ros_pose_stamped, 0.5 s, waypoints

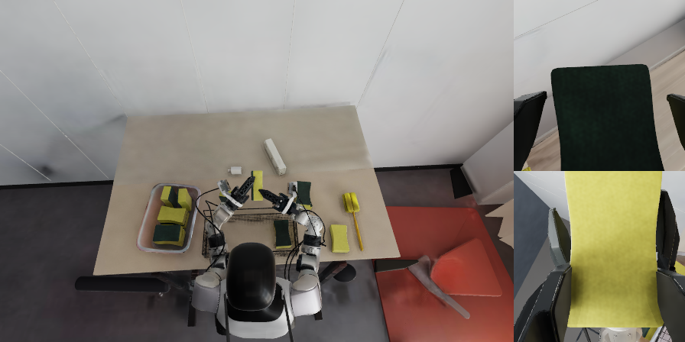R 348 -6 228, 38 88 29, 46 10 -88, 51. L 388 22 254, 65 -61 44, -56 0 83, 81. Camera -82 -21 1110, 50 3 -86, 3 -100 -2
right_pose: {position: {x: 0.3482, y: -0.0059, z: 0.2280}, orientation: {x: -0.594, y: 0.004, z: -0.312, w: 0.741}}
right_gripper: {position: 0.0510}
left_pose: {position: {x: 0.3883, y: 0.0222, z: 0.2538}, orientation: {x: 0.516, y: 0.110, z: 0.483, w: 0.699}}
left_gripper: {position: 0.0806}

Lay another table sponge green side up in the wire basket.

right_pose: {position: {x: 0.3481, y: -0.0057, z: 0.2281}, orientation: {x: -0.594, y: 0.004, z: -0.312, w: 0.741}}
right_gripper: {position: 0.0354}
left_pose: {position: {x: 0.3930, y: 0.0162, z: 0.2531}, orientation: {x: 0.521, y: 0.110, z: 0.483, w: 0.696}}
left_gripper: {position: 0.0406}
